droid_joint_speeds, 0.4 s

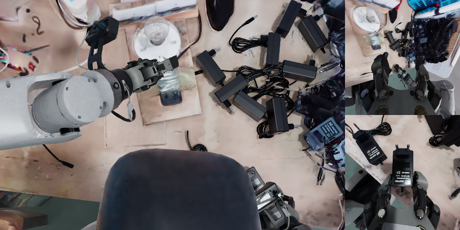R joints 4 -27 -84 -128 -15 40 -36, 184 -202 34, 58 47 -67, 63 -78 0, 53. L joints -29 -36 27 -130 -90 29 17, 400 50 301, 50 -54 -68, 19 -69 70, 68. Camera 142 0 1280, 17 2 -99, 10 -100 0

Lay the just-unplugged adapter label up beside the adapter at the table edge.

[-0.16, 0.00, 0.14, 0.08, 0.00, -0.01, 0.00, 0.90, -0.07, -0.09, -0.05, 0.03, -0.09, 0.12, 0.01, 0.43]
